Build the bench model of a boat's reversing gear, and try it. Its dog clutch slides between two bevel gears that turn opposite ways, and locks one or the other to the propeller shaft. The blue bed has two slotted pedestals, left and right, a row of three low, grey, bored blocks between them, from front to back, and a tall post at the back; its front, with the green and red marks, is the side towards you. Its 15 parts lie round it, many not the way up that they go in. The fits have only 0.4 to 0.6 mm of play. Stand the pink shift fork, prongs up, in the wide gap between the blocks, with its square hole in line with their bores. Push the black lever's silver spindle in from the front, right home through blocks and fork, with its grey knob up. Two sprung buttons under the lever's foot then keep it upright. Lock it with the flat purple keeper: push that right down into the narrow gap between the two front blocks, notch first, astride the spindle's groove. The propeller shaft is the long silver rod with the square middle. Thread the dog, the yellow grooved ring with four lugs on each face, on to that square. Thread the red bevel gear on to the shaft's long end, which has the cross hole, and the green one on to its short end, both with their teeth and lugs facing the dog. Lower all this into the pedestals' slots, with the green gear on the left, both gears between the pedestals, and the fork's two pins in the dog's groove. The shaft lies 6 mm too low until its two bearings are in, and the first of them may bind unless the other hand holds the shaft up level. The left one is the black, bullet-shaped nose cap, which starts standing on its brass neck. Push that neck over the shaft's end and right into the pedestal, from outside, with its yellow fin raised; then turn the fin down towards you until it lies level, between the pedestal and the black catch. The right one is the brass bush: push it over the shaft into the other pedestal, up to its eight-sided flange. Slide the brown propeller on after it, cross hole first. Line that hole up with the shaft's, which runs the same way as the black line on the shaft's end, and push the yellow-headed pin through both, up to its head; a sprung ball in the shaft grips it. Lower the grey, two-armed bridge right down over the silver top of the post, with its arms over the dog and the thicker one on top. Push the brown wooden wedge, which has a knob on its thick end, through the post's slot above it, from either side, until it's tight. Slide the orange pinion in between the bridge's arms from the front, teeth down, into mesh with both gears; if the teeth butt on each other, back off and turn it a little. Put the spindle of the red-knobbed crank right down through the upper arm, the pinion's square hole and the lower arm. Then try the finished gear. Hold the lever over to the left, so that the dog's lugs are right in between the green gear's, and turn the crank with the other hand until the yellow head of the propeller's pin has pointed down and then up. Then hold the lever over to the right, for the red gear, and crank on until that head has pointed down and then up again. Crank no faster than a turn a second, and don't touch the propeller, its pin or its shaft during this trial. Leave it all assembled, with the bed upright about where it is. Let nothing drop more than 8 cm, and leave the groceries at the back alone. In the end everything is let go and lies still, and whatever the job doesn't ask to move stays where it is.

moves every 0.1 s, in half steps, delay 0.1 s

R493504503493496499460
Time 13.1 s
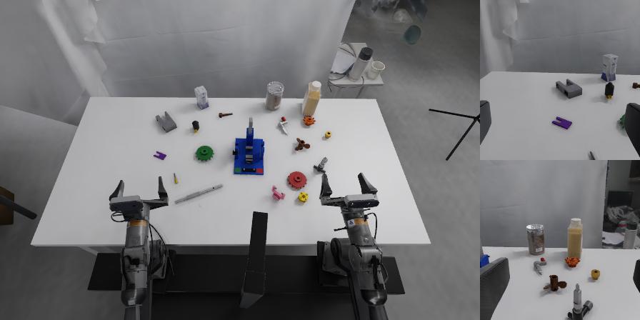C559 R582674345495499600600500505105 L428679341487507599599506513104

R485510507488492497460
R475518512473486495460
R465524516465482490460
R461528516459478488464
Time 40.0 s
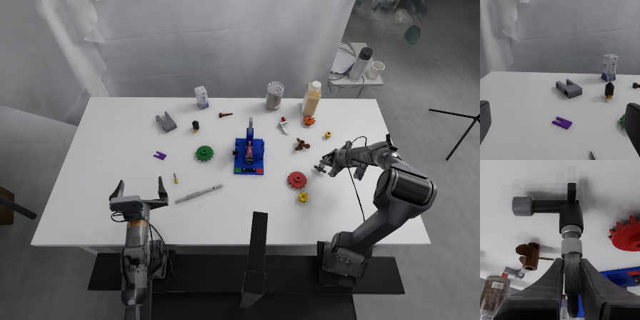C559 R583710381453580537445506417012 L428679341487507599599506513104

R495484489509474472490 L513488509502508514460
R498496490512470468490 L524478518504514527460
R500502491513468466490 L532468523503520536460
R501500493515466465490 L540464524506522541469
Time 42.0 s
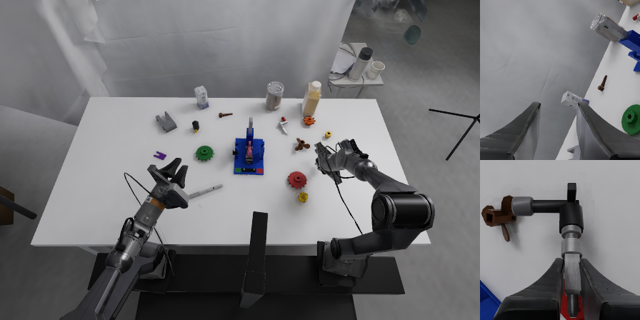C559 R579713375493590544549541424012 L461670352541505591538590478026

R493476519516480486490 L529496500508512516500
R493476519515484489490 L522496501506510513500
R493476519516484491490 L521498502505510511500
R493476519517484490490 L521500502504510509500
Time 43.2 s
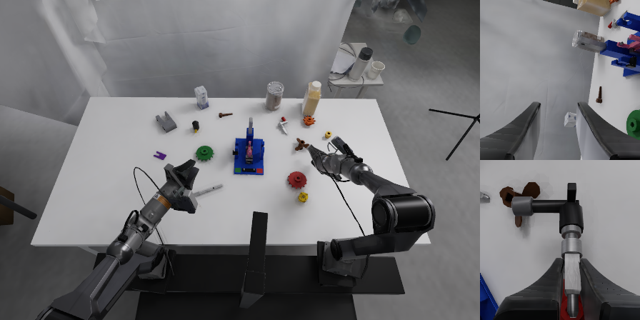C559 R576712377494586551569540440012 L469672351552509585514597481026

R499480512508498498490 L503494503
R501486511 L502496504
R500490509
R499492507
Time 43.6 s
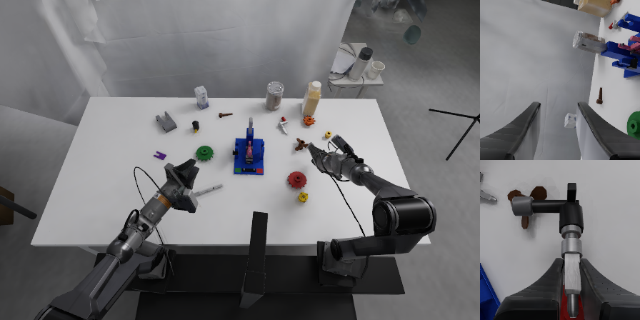C559 R576710378494584553570541442012 L470672351552509585515597481026

R500494504
hold
hold
hold
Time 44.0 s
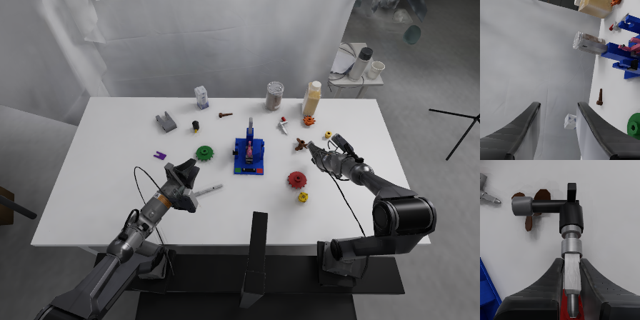C559 R576709379494584554570542443012 L470672352553509585515597481026

hold
R490498502506488493490 L518508496504510514500
R480496505511476486490 L534516493507518525500
R469496505516466482490 L546524490510526535500
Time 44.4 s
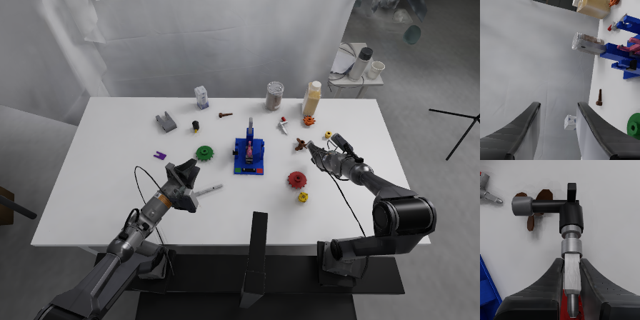C559 R575709379494583556573542445012 L471672352554510584512597481026

R466500503517460479490 L550528488513530538500
R463504497516458477490 L551534485513532538500
R461504496516458477490 L549536482513532538500
R457504493517458479490 L548538480513532538500
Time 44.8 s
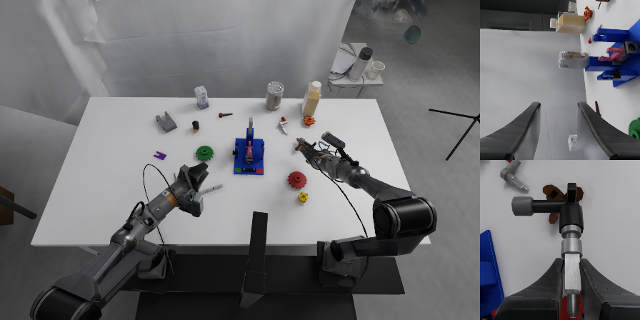C559 R569708380490578562586538467012 L479677350564518575489598486026

R455504492515458480490 L545542479513532538500
R453504489515458480490 L543548478513534538500
R450506488516458482490 L539550475513534538500
R449508484514456483490 L538554473510534537500
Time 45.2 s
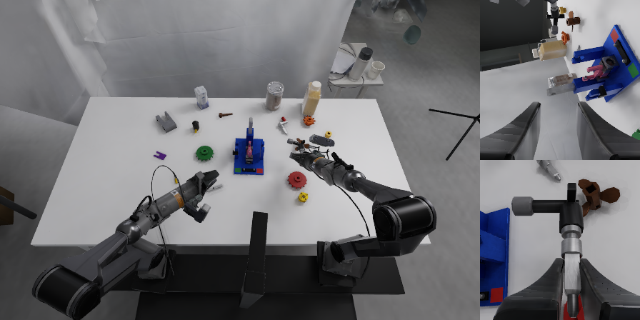C559 R562707380483573566595530491012 L486685347571528564467594495026

R447510480514456483490 L535558471510536537500
R445512477515456484490 L530564471508536536500
R445516472513456485490 L527568468508536536500
R444518469511454486490 L522572466507538534500
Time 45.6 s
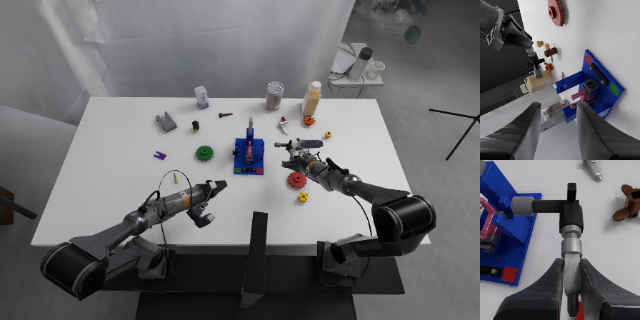C559 R553707378472568568596522517012 L491695343576541551449586507026

R442522465511454486490 L518574463504538533500
R441526459509454487490 L514562467504532527500
R442526456509456487490 L509550472504526522500
R442528452508454488490 L505528482504516514500
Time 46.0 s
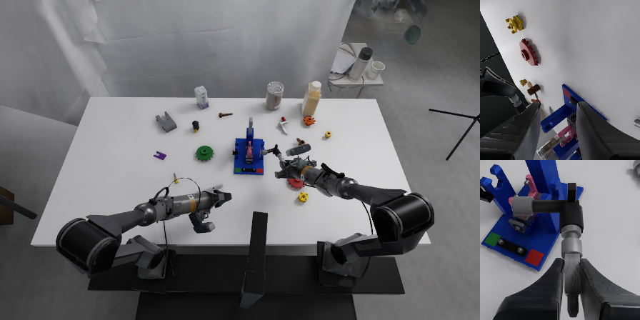C559 R543708373459564565589513543012 L494707338575554537437576517026

R443528449508454488490 L502514490503510507500
R445532444507454490490 L500506496502504504500
R447532438507454490490 L500504496
R449534433507452490490 L498502496
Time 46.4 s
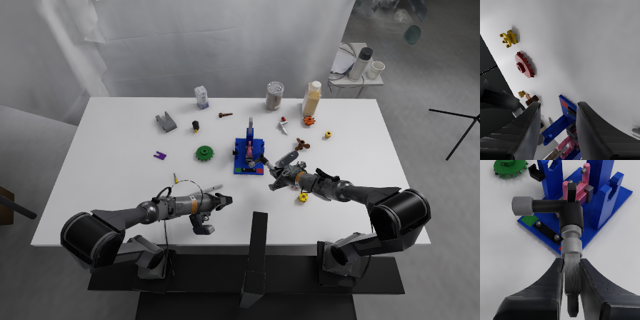C559 R533710365445562556573504568012 L495709337575557534435573521026

R450532430505452491490 L498502496
R455534426505452491490
R459534426504456494490
R474528444500468496490
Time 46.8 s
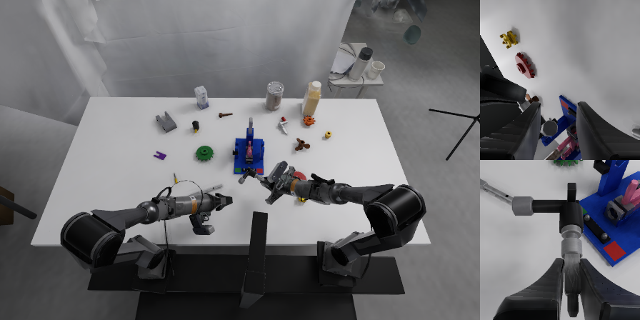C559 R525713356435562544555499583012 L495709337575557533435573521026

R482526451498474496490
R485524454498478496490
R487526453498478496490
R490524459498482496490
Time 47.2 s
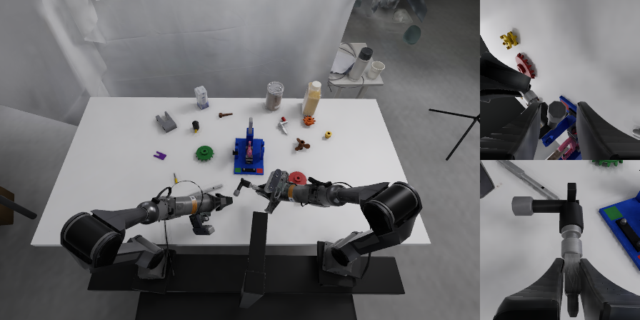C559 R521714349429561535541496591012 L495709337575557533435573522026

R493522466497484497490
R497520475496490495490
R498520477496492495490
R500520476497492497490
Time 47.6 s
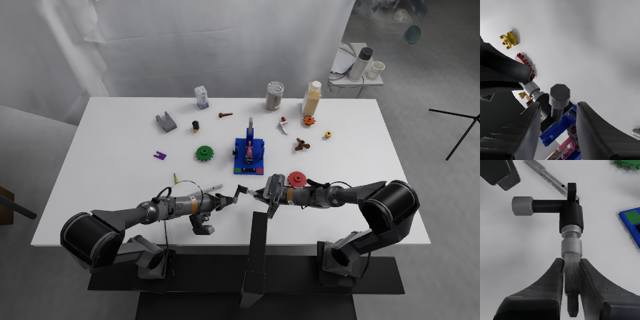C559 R519715345427561529533495594012 L495709337575557533435573522026

R500520476497492497490
R500520476497490497490
R500520476496492495490
R502518481494494496490
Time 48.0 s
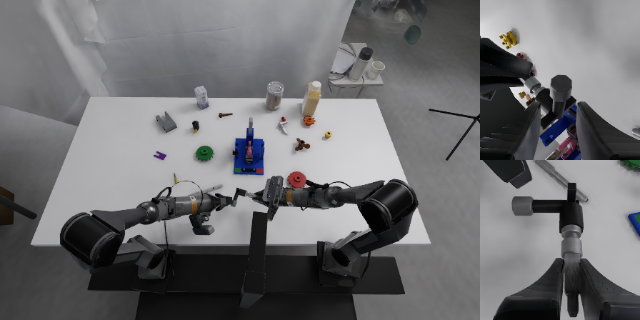C559 R518716343425561527529494595012 L495709337575557533435573522026

R504518485495496498490
R506516489
R507516490
R507516492494502496490
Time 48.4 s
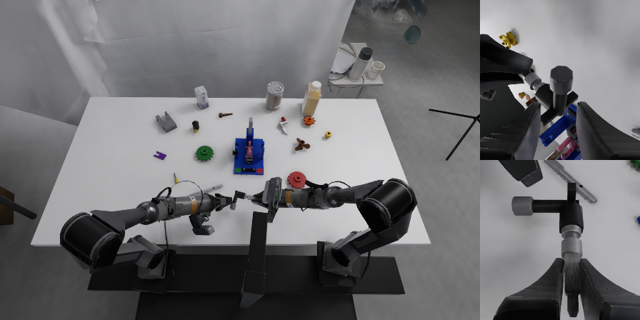C559 R517716342424561524526494596012 L495709337575557533435573522026

R507516492494502496490
R506514495
R505510496
R504506498
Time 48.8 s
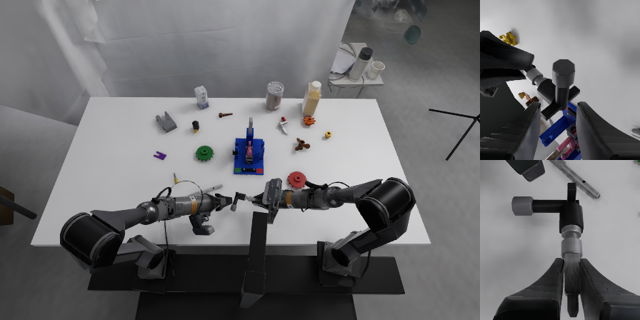C559 R518717341425562523526496596012 L495709337575557533435573522026

hold
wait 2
L503508507499498503500
L505516515498494505500
L514524520499494507500
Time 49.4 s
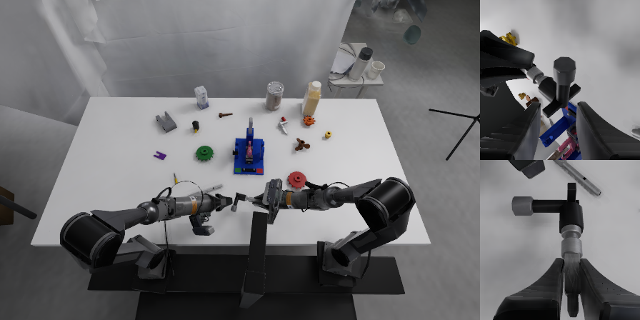C559 R518718341426563523526496596012 L495710336575558533434572522026

L521526521498494505500
L523518522
L523512520
L524506518501498497500
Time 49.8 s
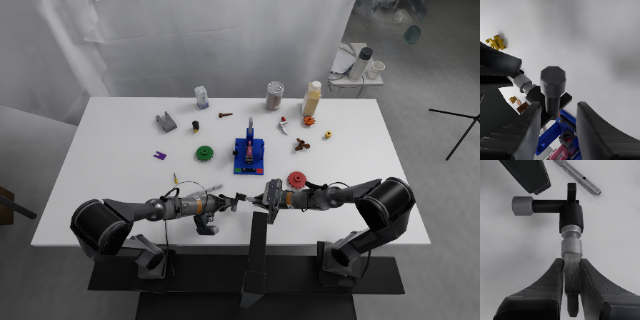C559 R518718341426563523526496596012 L497714338572561534431570520026

L523504516
L525500515502500495500
L521496512501500493500
L521496512501500493500
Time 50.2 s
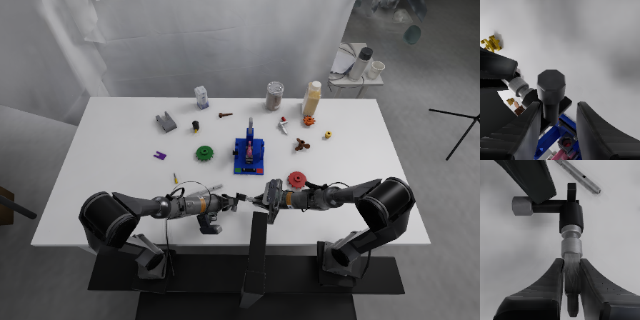C559 R518718341426563523526496596012 L499716339571561534431569520026

L521498512
L518496510
L516494506502502495500
L514494507
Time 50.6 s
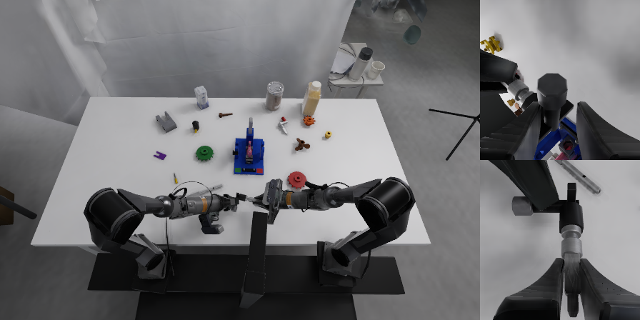C559 R519718341426563523527496596012 L500717339572561534431570520026

L512494508
L512492508
L510492508
L510492508
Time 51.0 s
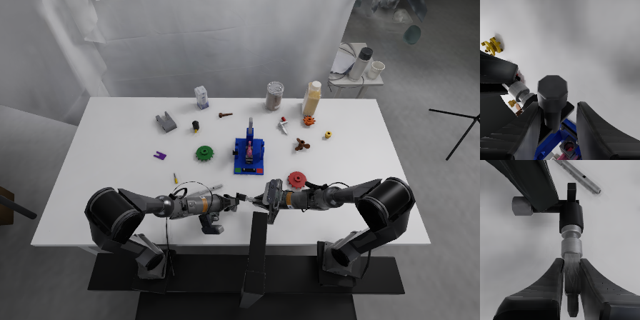C559 R518718341426563523526496596012 L501717339572561534432570521026

L510494507
L506496504
hold
hold
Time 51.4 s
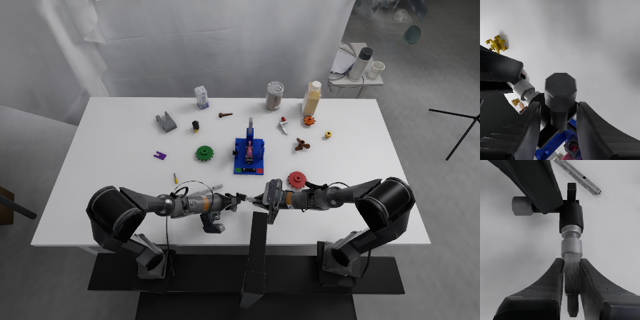C559 R518718341426563523526496596012 L502716340573559533433571522026

hold
L500500500498500501474
L498500501498500501474
L498502501498500501489
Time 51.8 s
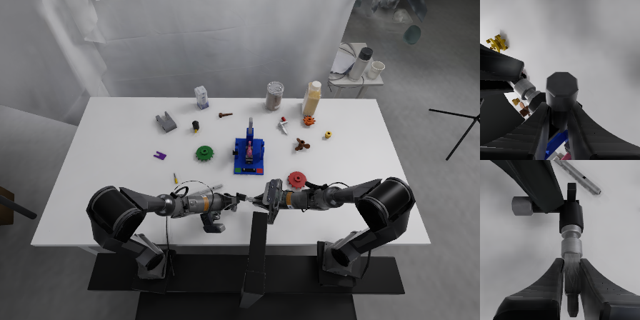C559 R518718341426563523526496596012 L502716340573559533433571522012

L500502500500500500489
L499502498501500502489
hold
hold
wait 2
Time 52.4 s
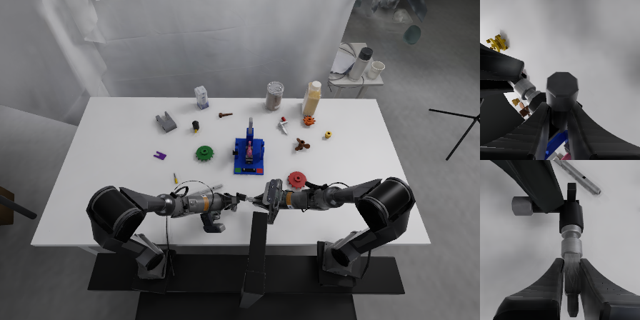C559 R518718341426563523527496596012 L502716340573559533433571521012

R500500500502500499514
R500500500500500500509
R501500502500500500506
hold
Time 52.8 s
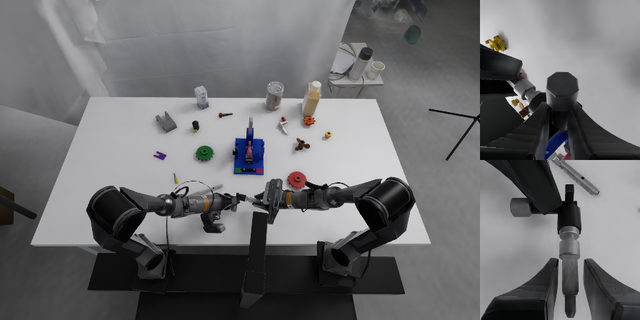C559 R518718341426563523527496596021 L502716340573560533432570522012

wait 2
R514492502501502497500
R527484505501506497500
R540474501501508497500
R550470494500506496500
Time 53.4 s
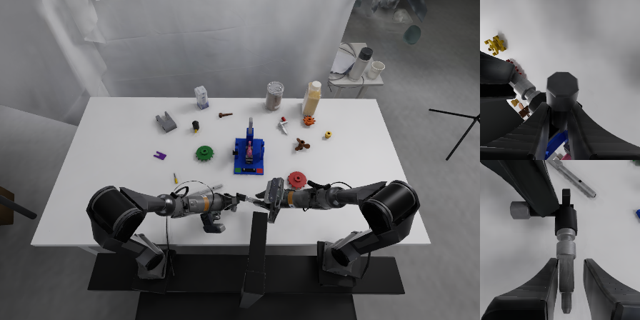C559 R520715341425562524528496596021 L502716340573560534432570522012

R550472508499514498500
R545474521498522501500
R538476544499534507500 L503500501494496496490
R537474562500542509500 L503498503489490494490
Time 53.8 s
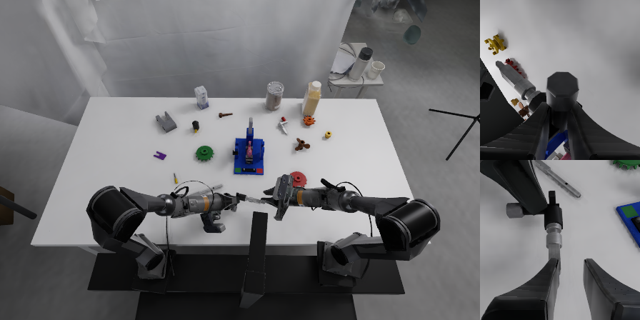C559 R526710343426561530535496594021 L502716340573560534432571521012

R541476569501546511500 L508498507479480488490
R546476571501548511500 L514496511473474484490
R555476572502548508500 L516496515469470481490
R562474573503550505500 L516494517468468479490
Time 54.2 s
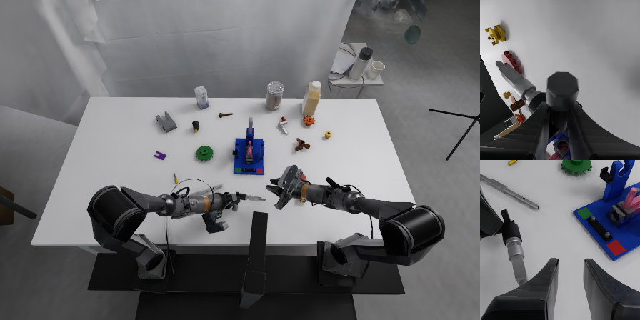C559 R532706353432556547556500583021 L503716341573559535435576506012

R547482553503536503500 L515494513477478484490
R550480552503536503500 L516494515479478483490
R559478556504538500500 L517494514476476482490
R552480546503532501500 L517492514482480484490
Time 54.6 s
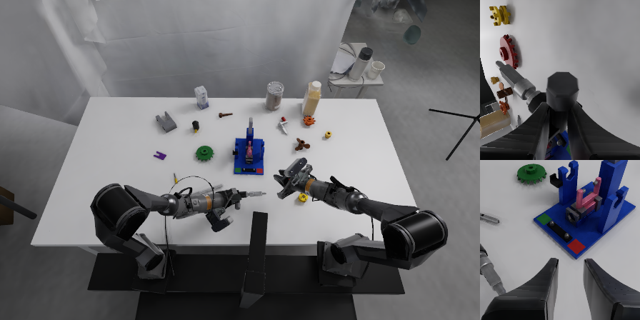C559 R539704361442555560573501569021 L504716342572559537441580486012

R560482545502534499500 L517490514481480482490
R569482545501538497500 L517490514478478481490
R562484540503534497500 L517492512481482482490
R569484534500534496500 L517490514480480481490
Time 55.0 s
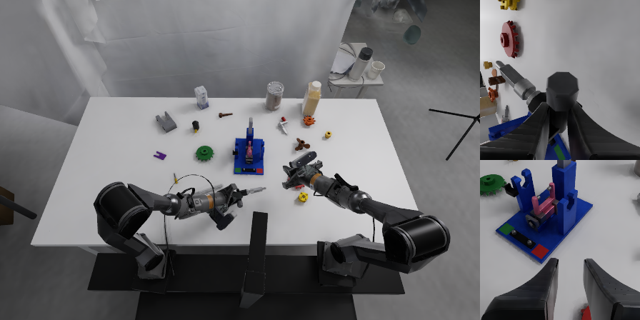C559 R549701369457554572586500552021 L505716344571558539451581468012

R577482533498536492500 L518490516480478481490
R570484527497532493500 L517490514481480482490
R575482518494534492500 L517490514480480481490
R583480512492536493500 L517490514479478479490
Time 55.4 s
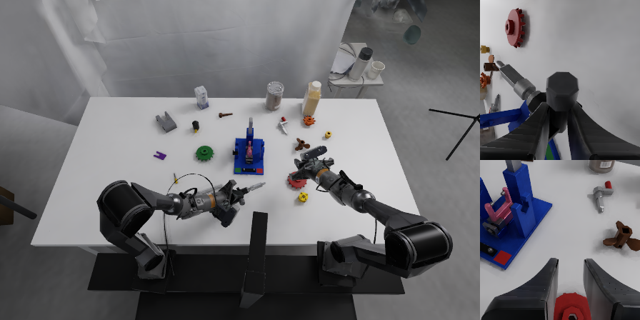C559 R559699373470556577593498538021 L506716345571558540460580455012

R576482507492532493500 L517490514481480482490
R574476492489530496500 L518490516480478481490
R575468481486532498500 L518490516477476480490
R561470480487526500500 L515494513481480482490
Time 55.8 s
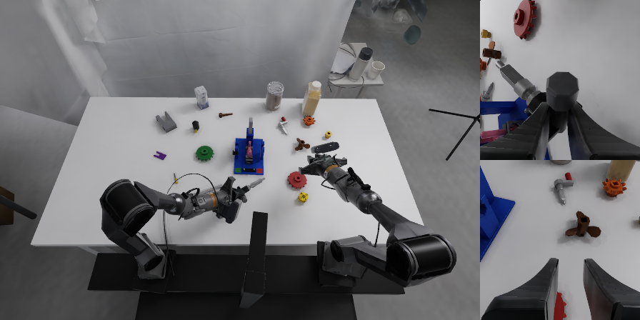C559 R573695374488561578598495518021 L507716347571557543475576440012

R545476477486520504500 L516494515480478481490
R532476474490514507500 L517494514477474478490
R519482480494510505500 L519492518472470473490
R508488490497504503500 L519490518471468471490
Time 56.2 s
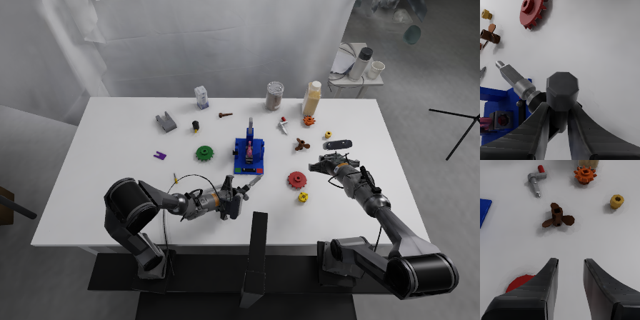C559 R578692370494566575600498510021 L508717348569557544488570429012

R505494496 L519490518471468471490
R504494498 L517490518471468471490
R502492499 L517492518471468471490
R502494499 L517492518473468471490
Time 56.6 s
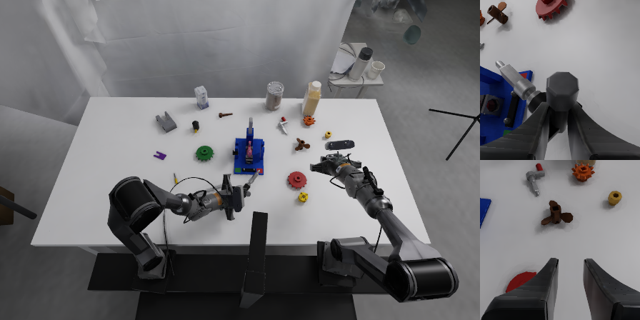C559 R579692369494566575600499509021 L509717349568556548511557418012

R502494499 L517492518473470471490
L517492518474470472490
L517492518473468471490
L516494517473468471490
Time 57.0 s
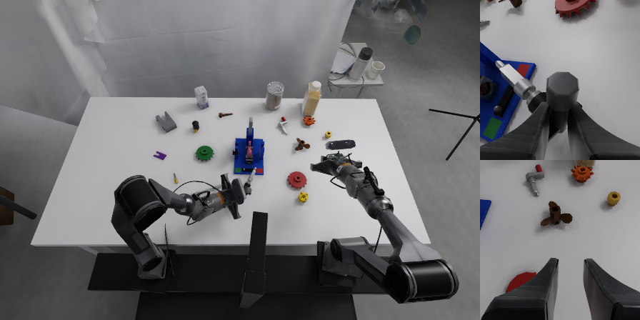C559 R579691369494566575600499508021 L511718351566555551535538414012

L515496517473468471490
L515494517474468472490
L514494516476468471490
L514496516476468471490
